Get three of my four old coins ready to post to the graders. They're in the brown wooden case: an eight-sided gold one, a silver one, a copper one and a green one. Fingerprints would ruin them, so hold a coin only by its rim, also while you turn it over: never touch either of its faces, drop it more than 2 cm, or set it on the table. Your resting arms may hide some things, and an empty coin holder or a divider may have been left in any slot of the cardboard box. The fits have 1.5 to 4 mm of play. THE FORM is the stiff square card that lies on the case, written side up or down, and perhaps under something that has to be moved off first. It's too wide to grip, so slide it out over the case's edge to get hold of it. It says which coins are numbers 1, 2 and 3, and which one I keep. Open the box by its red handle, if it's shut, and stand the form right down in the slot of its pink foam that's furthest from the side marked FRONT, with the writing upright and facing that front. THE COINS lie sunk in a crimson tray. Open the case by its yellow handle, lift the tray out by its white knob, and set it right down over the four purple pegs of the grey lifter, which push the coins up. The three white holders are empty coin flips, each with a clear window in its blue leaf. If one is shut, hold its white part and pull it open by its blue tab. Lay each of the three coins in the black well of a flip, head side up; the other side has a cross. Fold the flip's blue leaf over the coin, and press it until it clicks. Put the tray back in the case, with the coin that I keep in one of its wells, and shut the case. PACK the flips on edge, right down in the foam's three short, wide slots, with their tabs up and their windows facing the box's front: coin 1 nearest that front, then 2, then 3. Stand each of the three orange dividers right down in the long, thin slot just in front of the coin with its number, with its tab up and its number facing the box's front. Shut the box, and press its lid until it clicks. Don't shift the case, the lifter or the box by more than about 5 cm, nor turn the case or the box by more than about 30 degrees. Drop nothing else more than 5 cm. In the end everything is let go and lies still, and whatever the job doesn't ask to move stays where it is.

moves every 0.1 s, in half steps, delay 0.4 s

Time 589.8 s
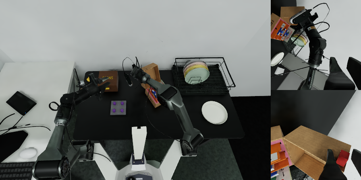C559 R504728418509583555457453577033 L464665362566528570484414549023

R504502502500502502492
R500500500500502502492
R500500498500500502492
R500498500500500500492
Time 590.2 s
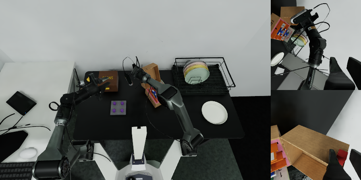C559 R504728420508582556457452577024 L464665362566528570484414549023

R500498500500500500495
R500498500500500500495
R500498500500500500506
hold
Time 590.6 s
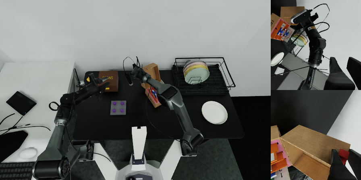C559 R504728420508582556458452577019 L464665362566528570484414549023

hold
hold
R501494494
R505490488500498498500
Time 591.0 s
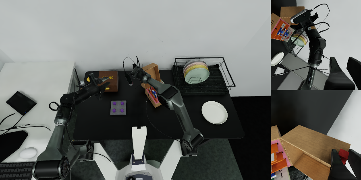C559 R504728420508582556458452577019 L464665362566528570484414549023

R510484473498498498500
R515478463496498496500
R525474445493498493500
R532470433491498491500
R541476422491498491500
R545482418491498489500
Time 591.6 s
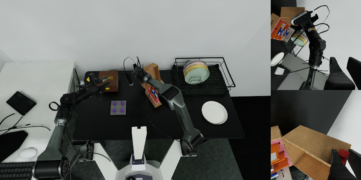C559 R506727418507583556460451577019 L464665362566528570484414549023

R544494414489498489500
R545504416489498489500
R531506441493498493500
R529516443493498493500
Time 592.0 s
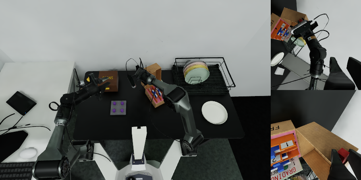C559 R511722407508585553459455579019 L464665362566528570484414549023

R532522437493498493506
R524518452495498494500
R522524452496500496506
R525534443493498495500
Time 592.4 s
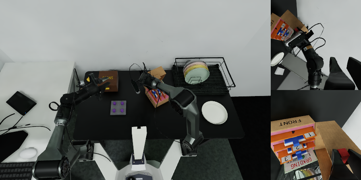C559 R518722396512587548456461581016 L464665362566528570484414549023

R522530450493496493500
R525544442491496489500
R532558431487498487500
R535570426485498485500
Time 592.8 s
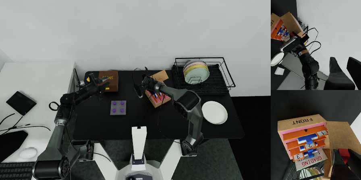C559 R522724389511587547457461582015 L464665362566528570484414549023

R536578428485498485506
R532580435483498486500
R527580441485498485506
R522576450485498487500
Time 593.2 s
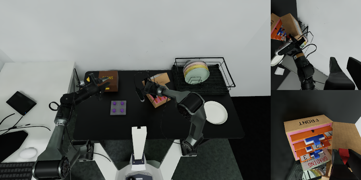C559 R525728384511587547457461581017 L464665362566528570484414549023

R520576454487498487500
R517572462487498489506
R513564469489498491500
R510550475491498493500
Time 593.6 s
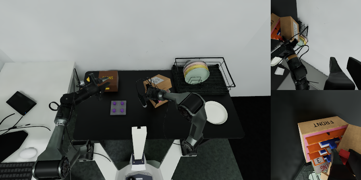C559 R528736377514589543456466583019 L464665362566528570484414549023

R506542481493496495500
R505536484495496494500
R505534486495496494500
R503530486495498494500
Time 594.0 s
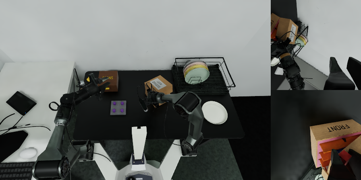C559 R531744373517590539456472585019 L464665362566528570484414549023

R503528488496498496500
R503528488496498496500
R503526490
R501520490
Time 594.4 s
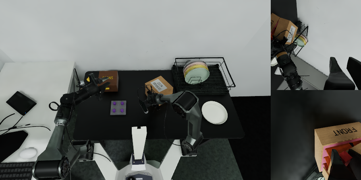C559 R531748372518591538455474585018 L464665362566528570484414549023

R501514492
R501512492498496498517
R501512492498498498517
R499510492498498496509
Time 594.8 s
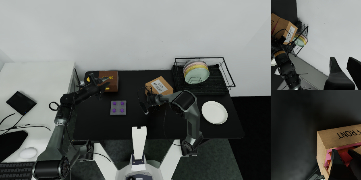C559 R532750371519591537455475585018 L464665362566528570484414549023

R501508494
R500504496
hold
hold
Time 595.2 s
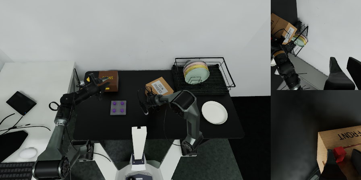C559 R531751370519591537454475585033 L464665362566528570484414549023

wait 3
R499482494
R495464486
R490436483494500503500
R486414481491500507500
R489404491477498512495
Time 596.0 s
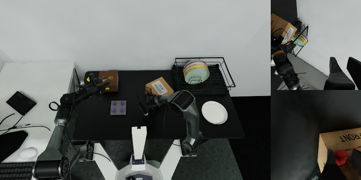C559 R531752370519591536453476585033 L464665362566528570484414549023

R494402499467496515495
R520426518457494518492
R539446531454492520492
R532470525469494515492
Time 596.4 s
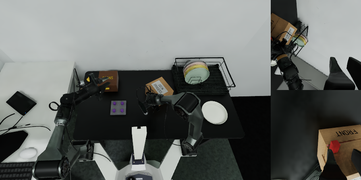C559 R529740367517593532453479586032 L464665362566528570484414549023

R532494523477494512492
R530510523481494510492
R533514527483496512492
R528510524487496509494
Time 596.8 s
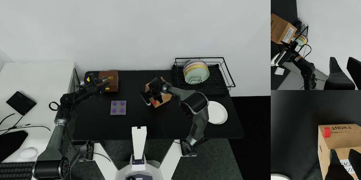C559 R534730372508599511453494588021 L464665362566528570484414549023

R518512516491498507495
R511516511495498507500
R507518509496500504500
R505514510
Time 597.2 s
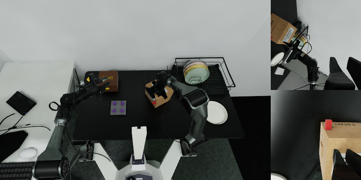C559 R539732376504600502451500587010 L464665362566528570484414549023

R503514508
R499514508
R499512506
R500512504
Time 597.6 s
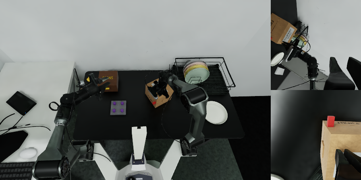C559 R540735376503600498450503586005 L464665362566528570484414549023

R500514504
R500514504
R500512504
R500508502
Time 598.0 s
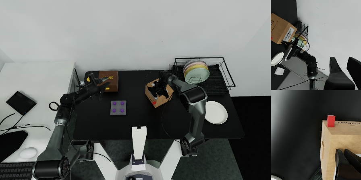C559 R540736377503600498450503586005 L464665362566528570484414549023

R500504502
R500506502
R500506502
R500504502
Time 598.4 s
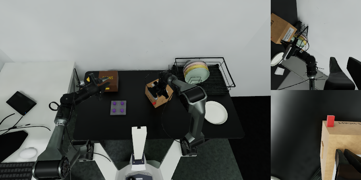C559 R540737377503600498450503586005 L464665362566528570484414549023

R500504502
R500504502
R500504502
R500504502
R500504502
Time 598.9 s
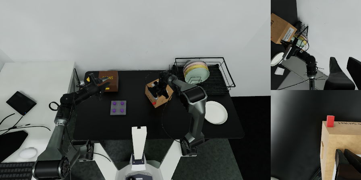C559 R540737377502600498450502587005 L464665362566528570484414549023

R500504502
R500488502
R500472502
R500452502500500500540
R500432502500500500540
R502424500500500500540
R502426496500500500522
R502448496500500500509
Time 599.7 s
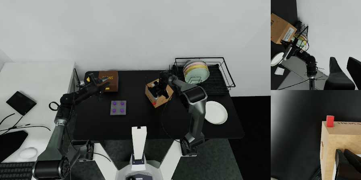C559 R540736377501600499450502587018 L464665362566528570484414549023

R502464496
R502476498
R502478498
R500478498
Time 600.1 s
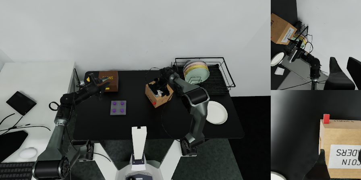C559 R540728378501600499450502587059 L464665362566528570484414549023

R500478498
R500482498
R500488500
R500494500
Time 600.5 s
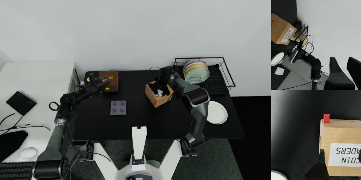C559 R540727377501600499450502587059 L464665362566528570484414549023

hold
hold
hold
hold
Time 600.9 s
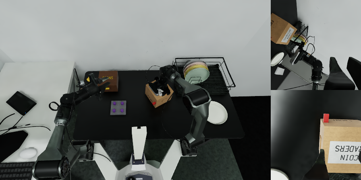C559 R540725377501600499450502587059 L464665362566528570484414549023

hold
hold
hold
hold
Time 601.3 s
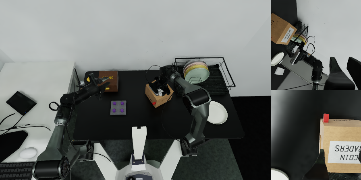C559 R540725377501600499450502587059 L464665362566528570484414549023

hold
hold
hold
hold
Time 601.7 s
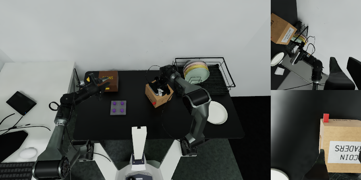C559 R540724377501600499450502587059 L464665362566528570484414549023

hold
hold
hold
hold
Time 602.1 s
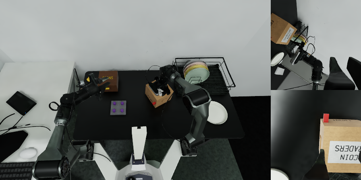C559 R540724377501600499450502587059 L464665362566528570484414549023

done
